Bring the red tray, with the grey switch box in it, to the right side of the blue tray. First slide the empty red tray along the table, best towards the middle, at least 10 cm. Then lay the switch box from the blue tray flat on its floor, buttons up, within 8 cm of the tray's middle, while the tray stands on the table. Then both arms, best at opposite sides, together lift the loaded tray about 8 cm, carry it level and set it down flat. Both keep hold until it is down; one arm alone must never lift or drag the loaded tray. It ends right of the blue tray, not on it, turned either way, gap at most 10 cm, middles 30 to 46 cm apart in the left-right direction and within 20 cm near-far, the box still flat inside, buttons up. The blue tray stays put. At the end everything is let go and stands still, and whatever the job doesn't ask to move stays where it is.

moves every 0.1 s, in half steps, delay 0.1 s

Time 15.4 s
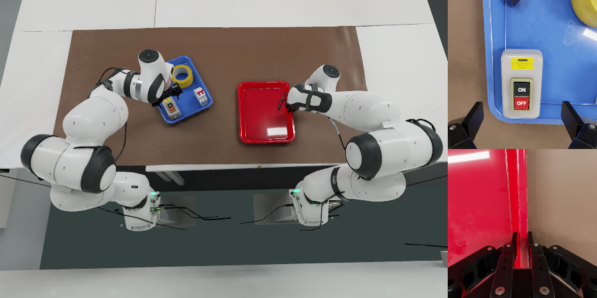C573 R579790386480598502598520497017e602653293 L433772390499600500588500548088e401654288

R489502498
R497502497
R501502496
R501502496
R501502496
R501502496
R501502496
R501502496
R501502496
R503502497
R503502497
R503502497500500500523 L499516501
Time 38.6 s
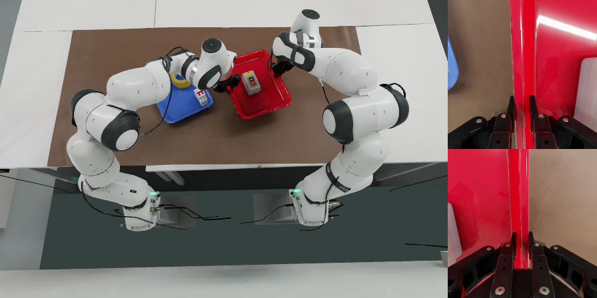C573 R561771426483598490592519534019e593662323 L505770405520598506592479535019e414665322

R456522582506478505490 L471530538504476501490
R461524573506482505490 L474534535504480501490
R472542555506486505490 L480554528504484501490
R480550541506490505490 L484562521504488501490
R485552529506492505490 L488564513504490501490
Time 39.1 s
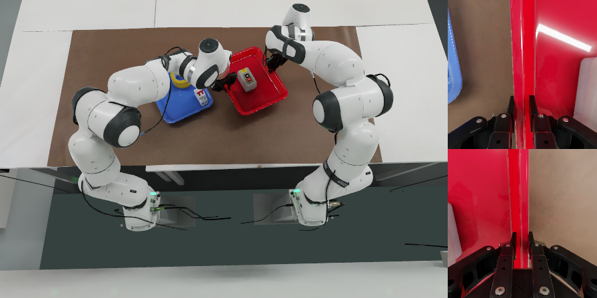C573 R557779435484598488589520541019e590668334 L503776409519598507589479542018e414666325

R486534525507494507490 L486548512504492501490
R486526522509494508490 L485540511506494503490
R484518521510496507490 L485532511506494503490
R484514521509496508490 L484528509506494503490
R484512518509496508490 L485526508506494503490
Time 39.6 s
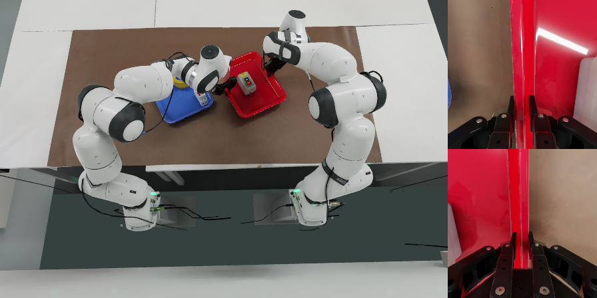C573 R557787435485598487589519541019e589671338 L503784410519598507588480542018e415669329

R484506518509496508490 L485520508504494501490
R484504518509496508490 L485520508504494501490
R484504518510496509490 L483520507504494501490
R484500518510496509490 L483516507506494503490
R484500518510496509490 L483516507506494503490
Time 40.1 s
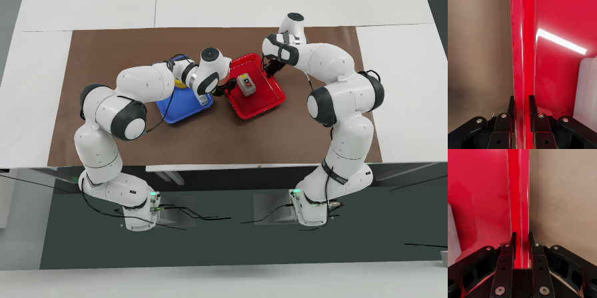C573 R558790436485598487589519541019e589672339 L503787410520598507588479542018e416670331

R484502515510496509490 L485518505504494501490
R484504515510496509490 L485520505503494503490
R484504515509496508490 L485520505503494503490
R484504515509496508490 L486520504501494501490
R485502516509496508490 L486518504501494501490
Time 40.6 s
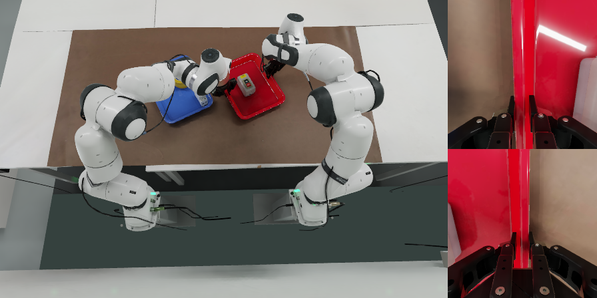C573 R557791436485598487589519542019e588673339 L503788410519598508588479542018e416670331

R485502516509496508490 L486518504501494501490
R485502516509496508490 L486518504501494501490
R485500516509496508490 L486518504501494501490
R485500514509498508490 L487516502
R485500514508500510490 L486514501
R486500512506500508490 L486512501
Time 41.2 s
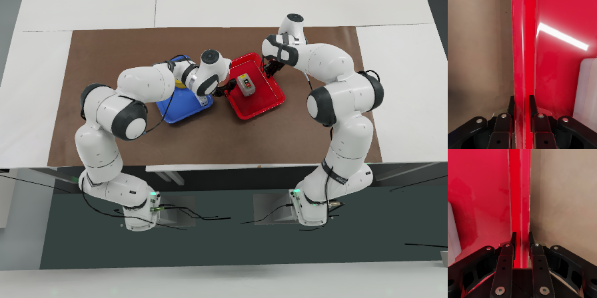C573 R557791436485598488588519543019e588673339 L503789411519598509588479542018e416670331

R486500512506500508490 L487508502
R486500512506500508490 L487508502
R486500512506500508490 L489506501
R486500512506500508490 L489504501
R486500512506500508490 L489504501
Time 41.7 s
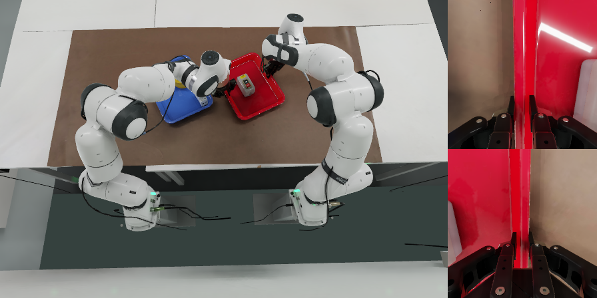C573 R557791436485598488588519543019e588673339 L502790411519598510587479544018e416671331

R486500512506500508490 L489504501
R486500512506500508490 L489504501
R486500512506500508490 L489504501
R486500512506500508490 L489504501
R486500512506500508490 L489504501
R486500512506500508490 L489504501
R486500512506500508527 L489504501499500501529
R486500512506500508527 L489504501499500501529
R486500512506500508527 L489504501499500501529
R485500511506500508519 L497498500500502500519
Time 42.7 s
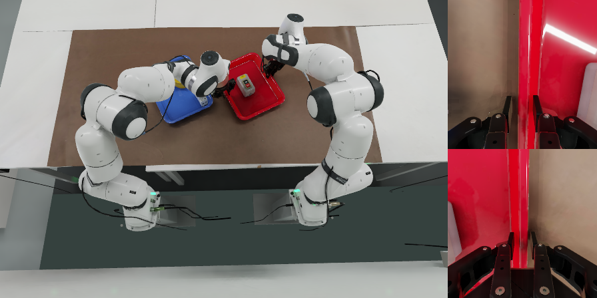C573 R558791437485598489588519543032e588673340 L500791411518598510587480545034e416671331

R480496504503500508507 L511492497501504499507
R480490498503500505500 L519488493501506499500
R484488497 L519488493501506499500
R488490495 L519488493
R493490493 L515488498
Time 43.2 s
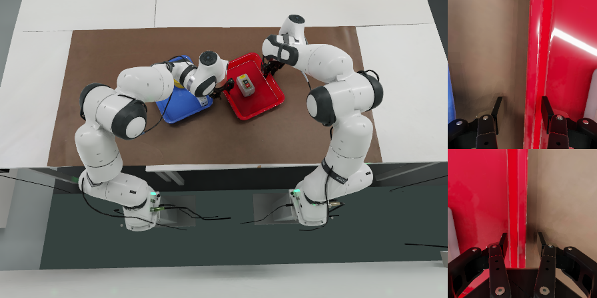C573 R556792438482598491588520543045e588673340 L499792411517598509587480546047e416671332

R495492493 L509490502
R500494494 L503490505
R503496494 L499494504
R507478498 L494476500
R511460502 L490460496
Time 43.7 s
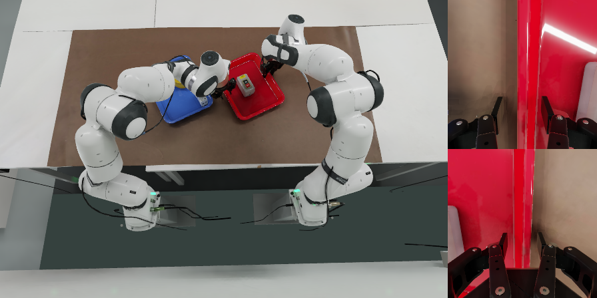C573 R555790438481598491587521544045e589672338 L501790411518598510588479544047e416670330

R520422507 L481422491
R532392510 L472392483
R548368519 L463364475
R560358529 L454352470
R567364533 L452356467
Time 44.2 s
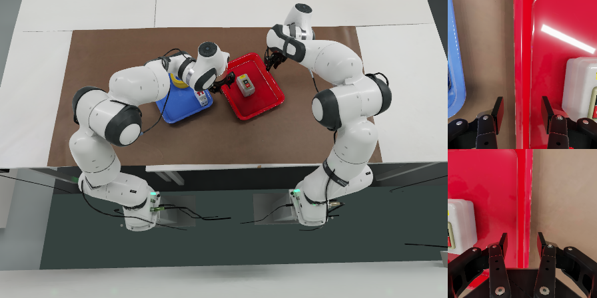C573 R558775439480598492587522543045e591668334 L499775411518598510588480543047e413666324

R569376537 L453366466
R561406534497498495500 L460396467
R551430530497498492500 L469424472
R537464522497498492500 L479462478
R526486516497496492500 L488488484496498496500
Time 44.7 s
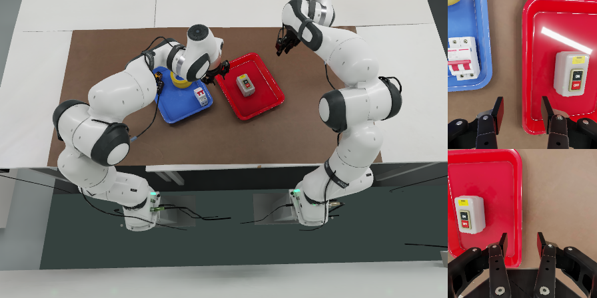C573 R567752443477597493587523543045e594665331 L492751408517598511588480543047e409658310

R521502513497496492500 L492504488496498496500
R522506512495498490500 L495510488496498496500
R522508512495498490500 L495510488496498496500
R521508513495498490500 L497508489496498496500
R518506516497498492500 L495506490
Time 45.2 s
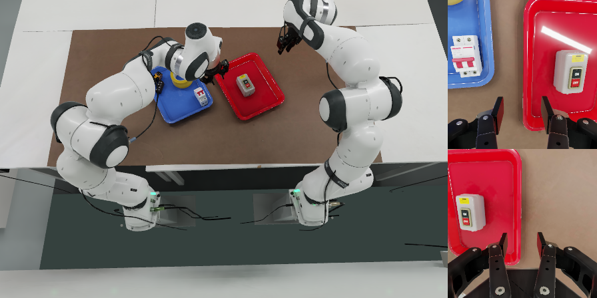C573 R568751443478597492587523544045e595666331 L492750407517598510588480544047e409658308

R512506514 L497502495
R505504510 L498498496
R502500504 L499496499
L499496499
R497496497
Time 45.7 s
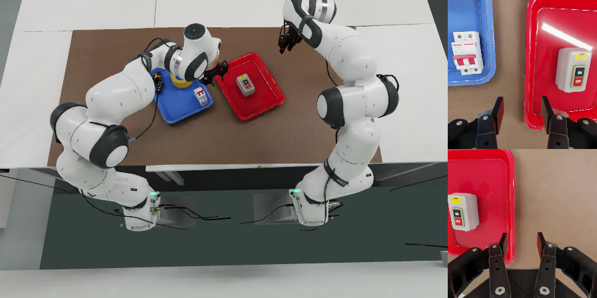C573 R570752445482598490587521545045e594668334 L491751406518598509587480544047e409658308

R498496496
R498498496
R498498496
R498498496
R498498496
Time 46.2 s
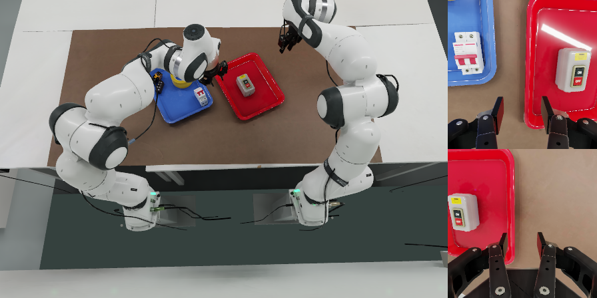C573 R570752445482598490587521544045e594668334 L491751406518598510587479544047e408658307

R500498494
R501498496
R501498496
R501498496
R501498496
R500500494
R500502494
R501502496
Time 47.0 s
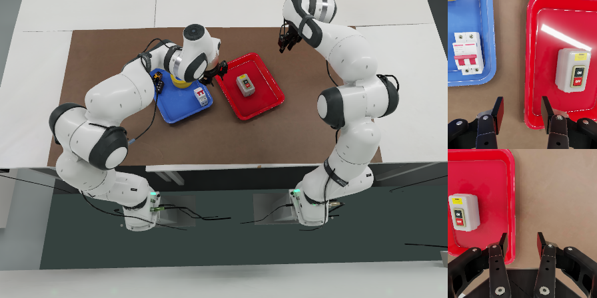C573 R570751445481598491587521544045e594668334 L491751406518598510587479544047e408658307

R500502497
hold
hold
hold
hold
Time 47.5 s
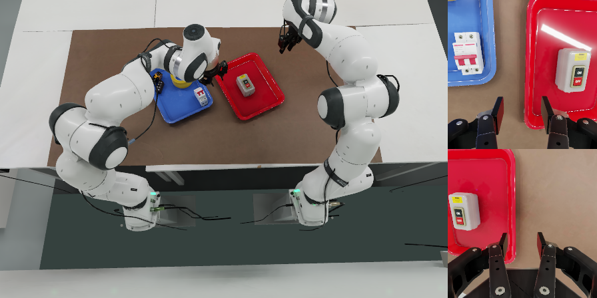C573 R570752445482598490587521544045e594667334 L491751406518598510587479544047e408658307

hold
hold
hold
hold
hold
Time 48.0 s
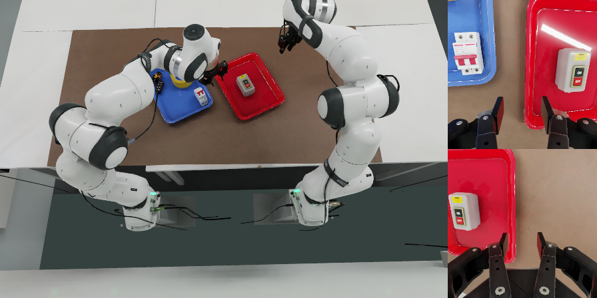C573 R570752444482598490587521544045e594667334 L491751406518598510587479544047e408658307

hold
hold
hold
hold
hold
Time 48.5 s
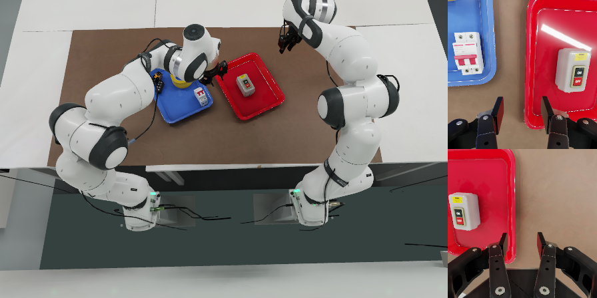C573 R570752445481598490587521544045e594667334 L491751406518598510587479544047e408658307

done
